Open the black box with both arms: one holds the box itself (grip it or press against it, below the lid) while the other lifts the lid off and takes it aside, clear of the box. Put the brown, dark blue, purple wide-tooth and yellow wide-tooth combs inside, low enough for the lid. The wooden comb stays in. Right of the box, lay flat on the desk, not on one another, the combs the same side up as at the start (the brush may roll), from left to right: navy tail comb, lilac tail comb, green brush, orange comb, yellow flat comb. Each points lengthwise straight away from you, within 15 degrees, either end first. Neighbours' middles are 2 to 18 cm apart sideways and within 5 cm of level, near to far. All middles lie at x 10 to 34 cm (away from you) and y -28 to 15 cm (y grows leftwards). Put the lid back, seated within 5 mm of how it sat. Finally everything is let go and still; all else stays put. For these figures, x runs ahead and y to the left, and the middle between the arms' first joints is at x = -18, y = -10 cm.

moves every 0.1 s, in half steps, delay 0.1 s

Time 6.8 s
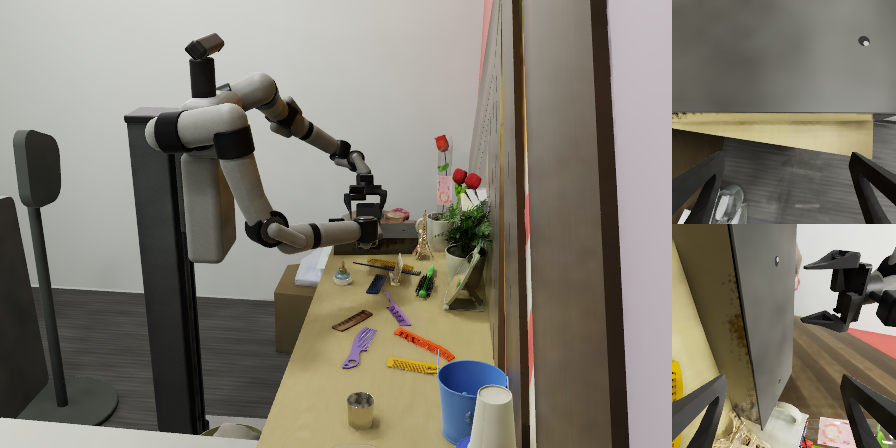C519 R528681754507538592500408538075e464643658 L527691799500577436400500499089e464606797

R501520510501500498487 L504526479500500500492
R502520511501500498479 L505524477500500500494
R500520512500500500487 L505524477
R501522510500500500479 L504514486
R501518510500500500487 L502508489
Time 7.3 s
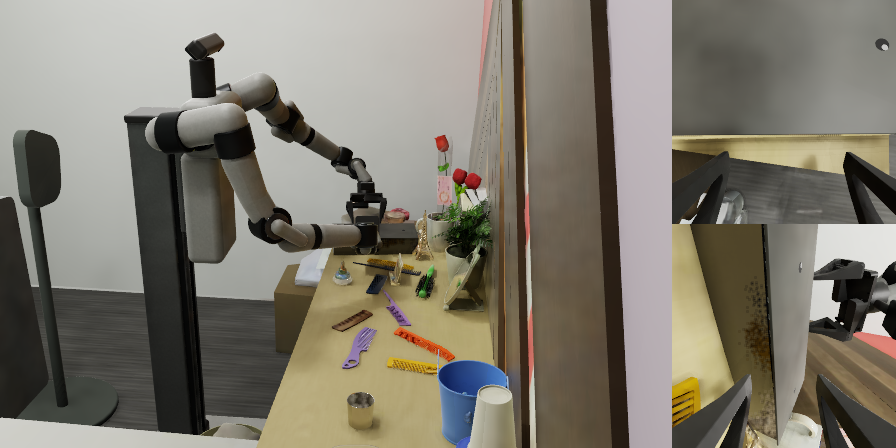C519 R528687756507538592500407538041e466642661 L528695795500577436400500500080e464609796

R502512518500500500493 L503504492
R503504528 L502502497
R504498534
R502496533
R502496526
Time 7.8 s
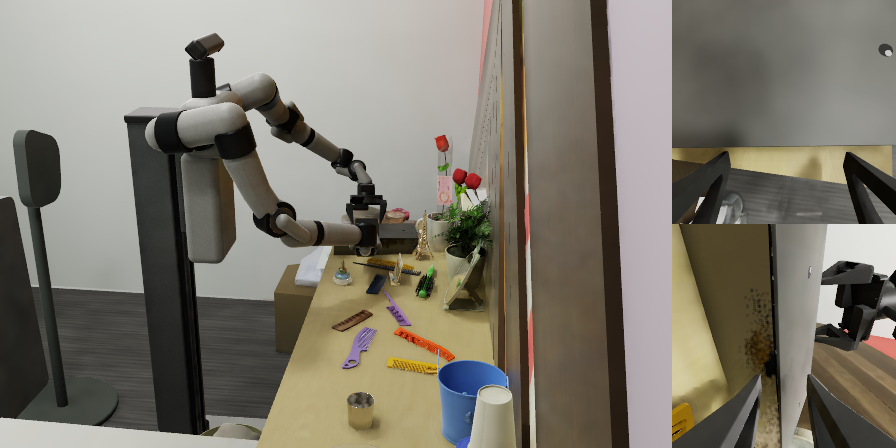C519 R527690762507538592500408538033e468640666 L527696794499576435400500500080e464609796

R502496518
R503492509
R503488502
R502480501
R501472503
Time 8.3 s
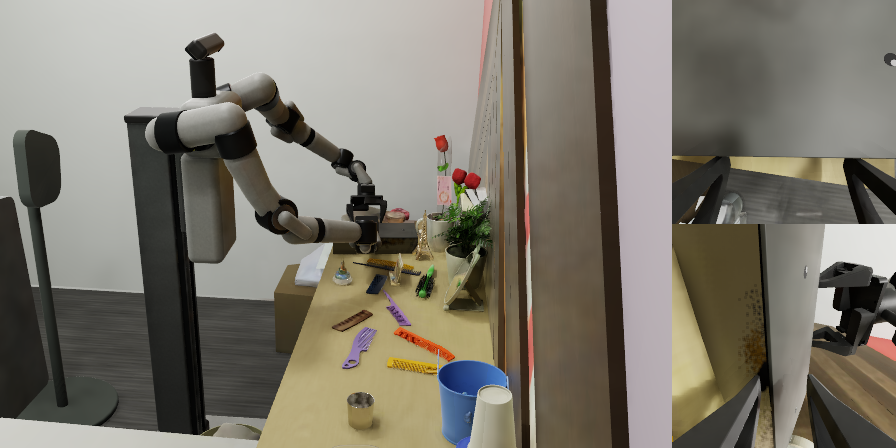C519 R528688764508538592499408539033e468640668 L528696794500577436400500499080e464608796

R501472503 L501500496
R499476502 L499500490
R497482508e489510505 L501500491
R496488517e492506512 L504498493
R497494522 L505496496
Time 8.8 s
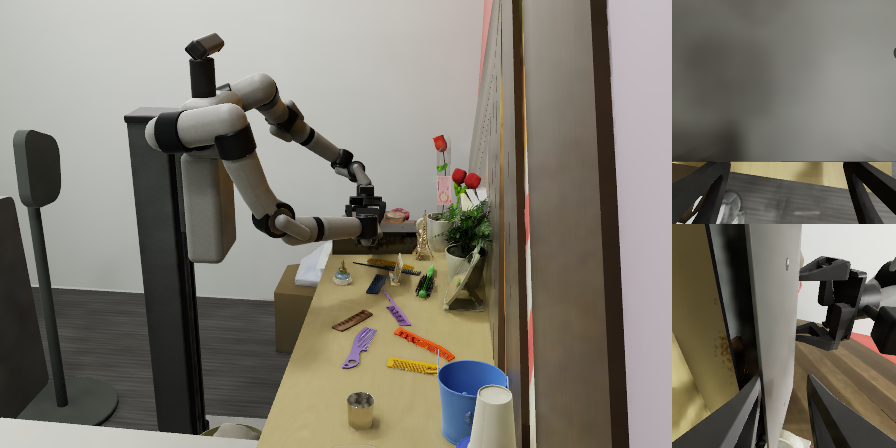C519 R528684765507538592500408539033e467641667 L527697793499577436400499500080e464608796

R501490527 L504496498
R502486518500500500467 L505496496
R503484507500502500467 L505496496
R501488503501500498481 L505496496
R501492503 L504496498
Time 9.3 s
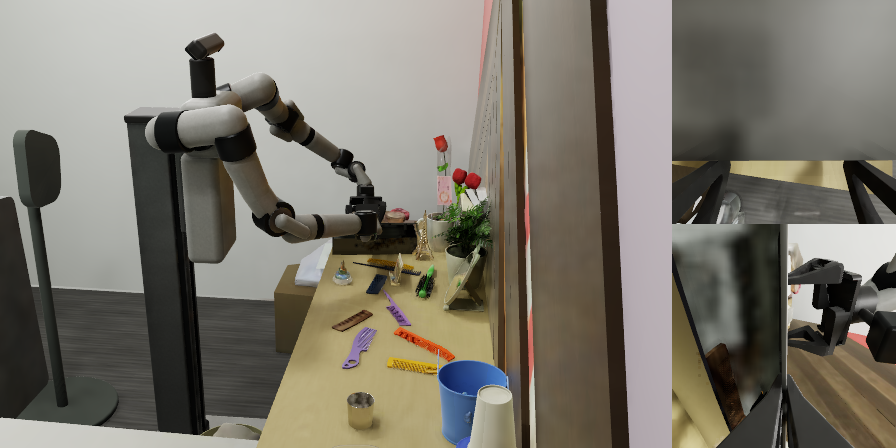C519 R528681768507538592499408539002e467641669 L527697793500577436400499499080e464608796

R500486500
R500476500
R494456494 L501500498
R489444488
R483446475
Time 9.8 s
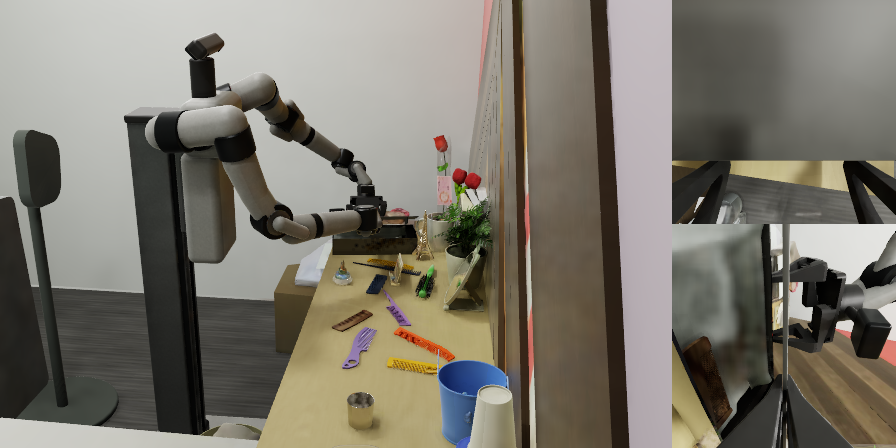C519 R528673767508538592498408538002e465643666 L528696793500577436400499500080e464608796

R481460464 L498500499
R481478449
R482486443
R487492436
R488494437
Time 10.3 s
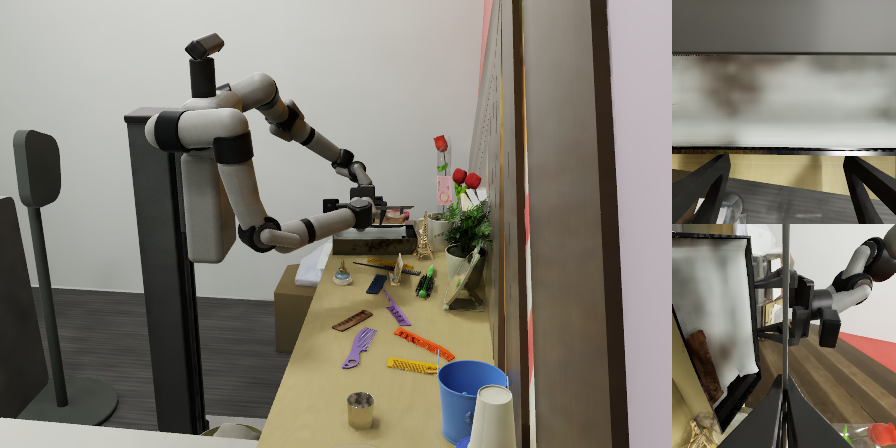C519 R524666756507538592498408538002e458647656 L528696792500577436400500500080e464607796

R486492441 L500502500
R486490441
R487490444
R489494452
R490494460 L500500500
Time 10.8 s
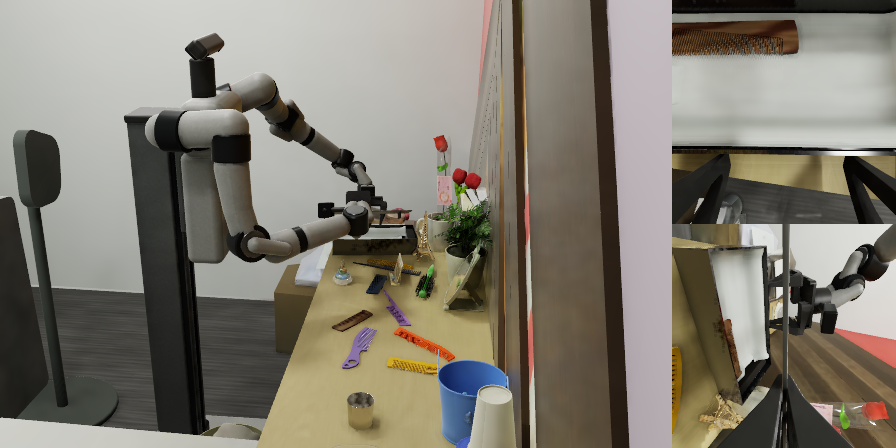C519 R521665742507538592499408538002e453649647 L528696792500577436400499500080e464607796

R494494477
R498494482
R496494481
R496490481
R497492483
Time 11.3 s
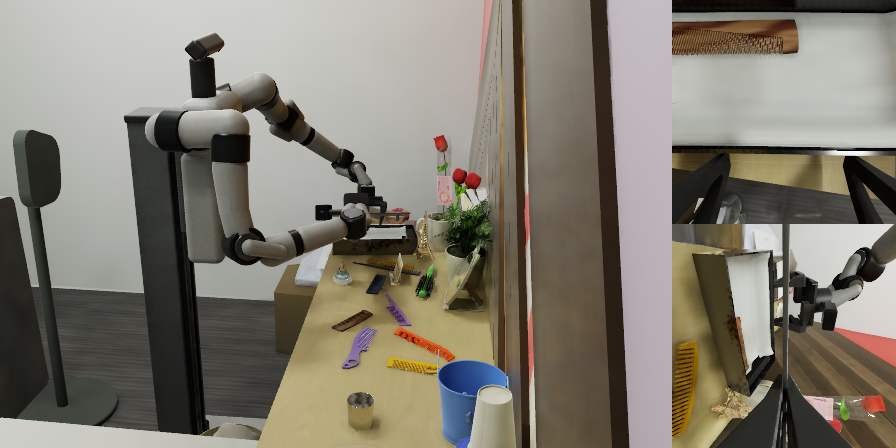C519 R519664737507538592499408538002e451649642 L527697792500577436400499499080e464607796

R497496486
R499494487
R499492487
R498492489
R498492489
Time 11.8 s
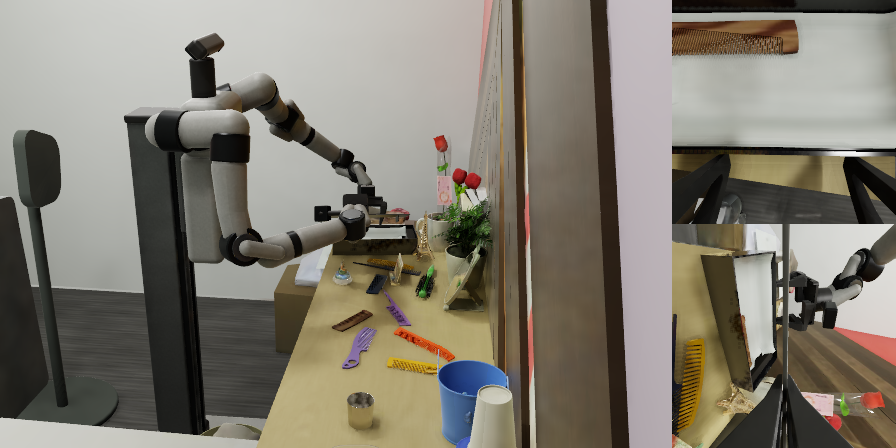C519 R519664735507538592499408538002e451649640 L528697792500577436400499499080e464607796

R498494492
R499494494
R498494499
R500494500
R501494498
R501494498
R501494498
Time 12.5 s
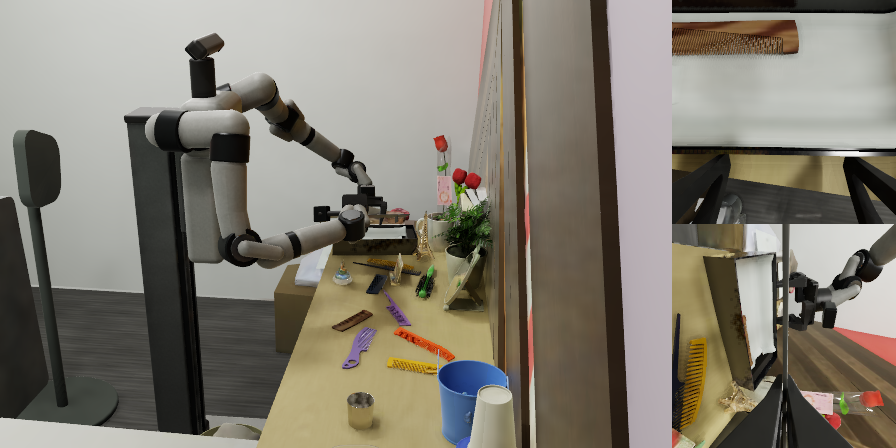C519 R518663734507538592499408538002e450649639 L528697792500577436400499499080e464607796

hold
hold
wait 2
R500500493501500503498e497498493
R498502470506500506498e495494478
R501504436511502512498e493484457
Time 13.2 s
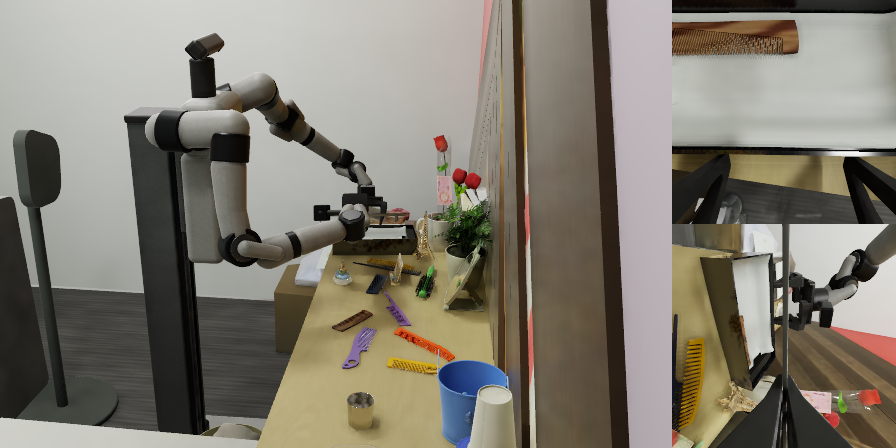C519 R518663732506536593501407536002e449647636 L528697792500577436400499499080e464607796

R505500401516504515498e491474434
R515486371521508516498e491460420
R523464345525512516498e488448409
R532440325527514513498e488434406
R538414312529518510498e487422407
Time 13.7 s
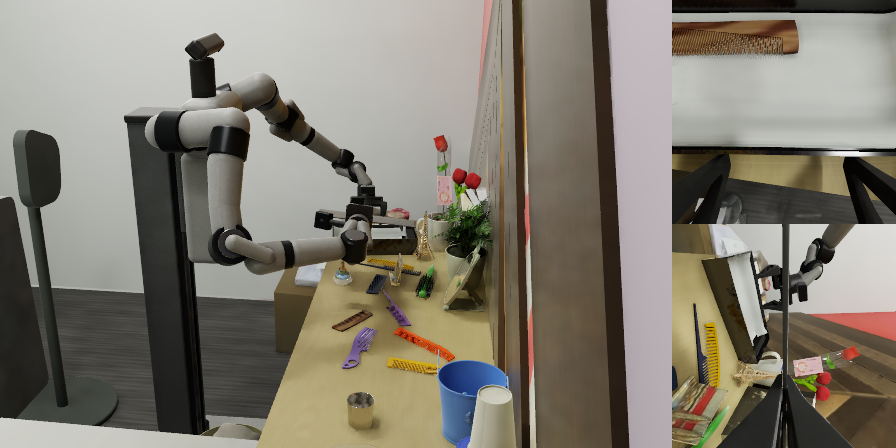C519 R521654700509515598515402514002e446637619 L528697792500577436400499499080e464607796

R541386307531522504498e484412411
R536366311530524498498e481408420
R528354322529524493498e480406432
R518356345527520489498e481412445
R509370374519516489498e484422459
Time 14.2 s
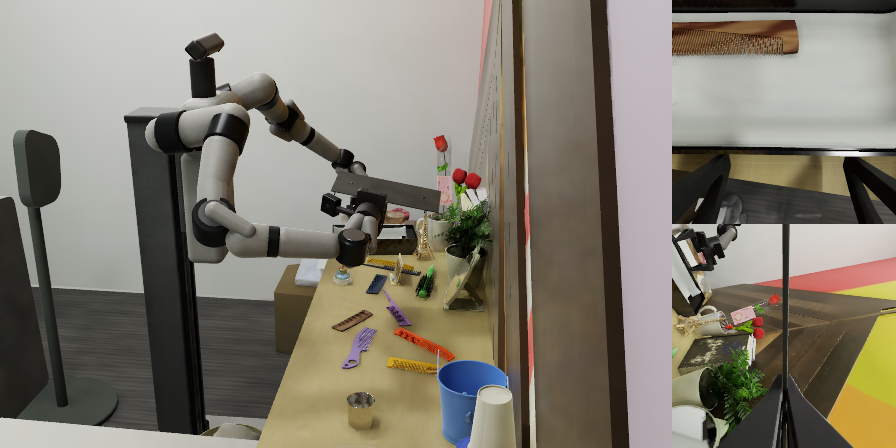C519 R529620655527486595512402483002e442618601 L528697792500577436400499499080e464607796

R504396407514512490498e487440472
R501436443509508494498e491462485
R500476474504504498498e497484493
R501496491
R502502497
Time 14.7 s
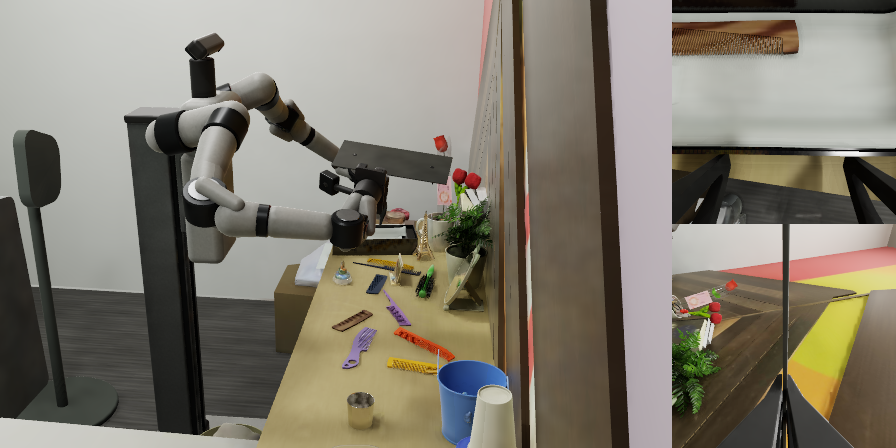C519 R529605643531479593506403476002e440608596 L528697792500577436400499499080e464607796

R503502495
R503502495
R502504497
hold
L499482523500500500489
L498462547500500500489
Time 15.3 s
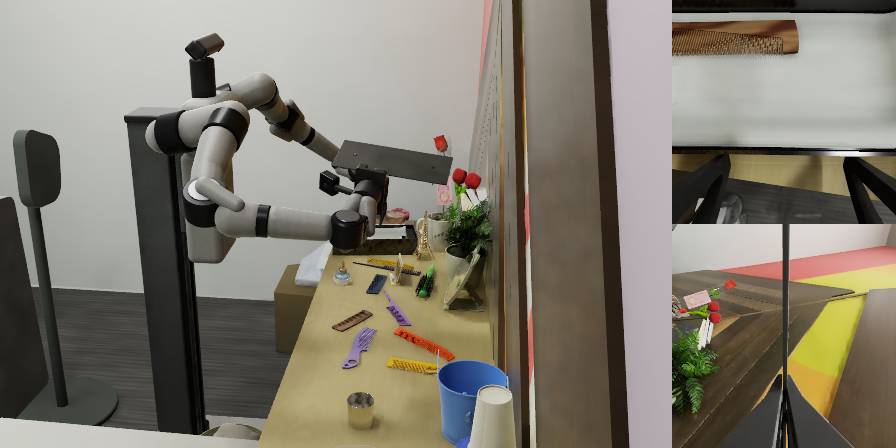C519 R530605642532478592506403475002e440608596 L527696792499576436400499500075e463606797

L499436542500498500485
L497422527503498499491
L501446510503500499495
L507476512
L502498508
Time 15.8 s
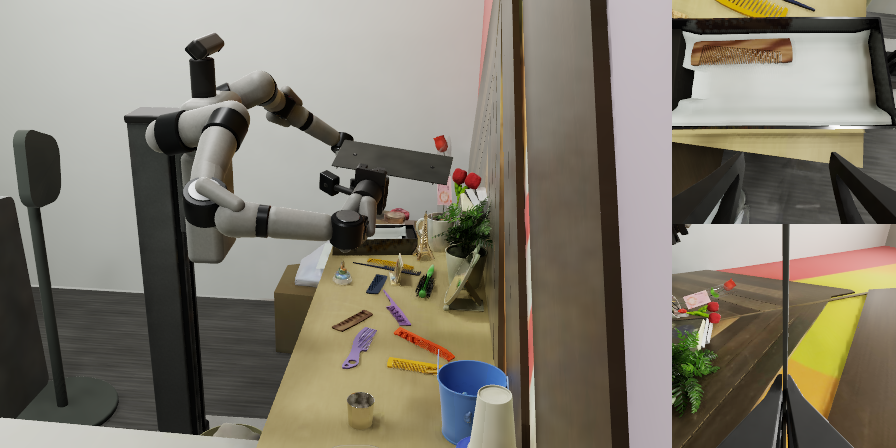C519 R530605642532478592506403475002e440608596 L528683798500577436400500500060e461598800

L498506503
L498506503
L496506502
L498504503
hold
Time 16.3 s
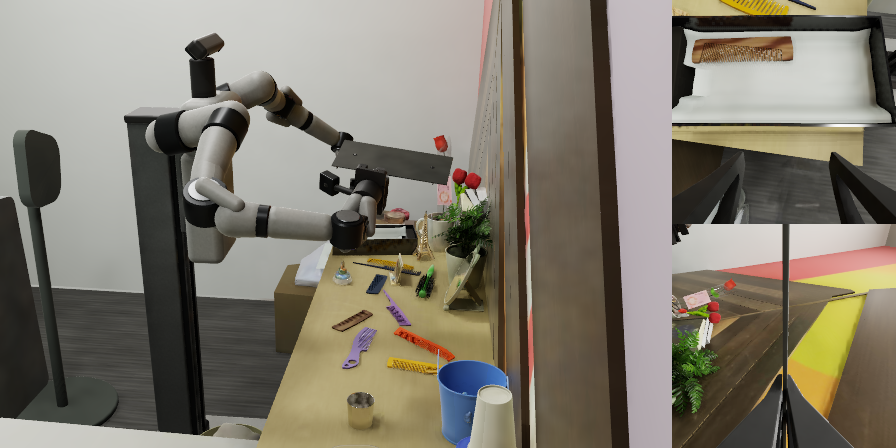C519 R530605642532478592506403475002e440608596 L527683798500577436400499500060e461598800

hold
hold
hold
L502500489500504500500e504500498
L507500459502510504500e509494494
L516500417506522509500e519486489
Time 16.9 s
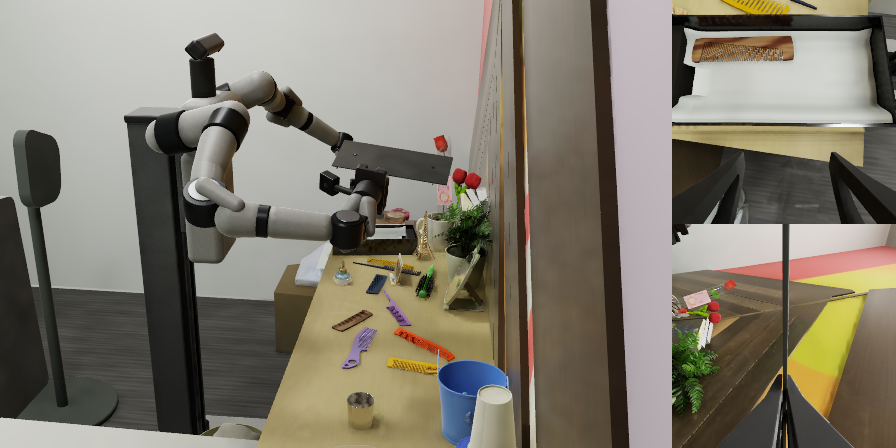C519 R530605642532478592506403475002e440608596 L527685796498577437400497500060e462597799

L527492374510536507500e528476483
L531480348517544504500e535466475
L522472340526550498500e538454472
L517462343534556491500e538444468
L513452353540558483500e536436464
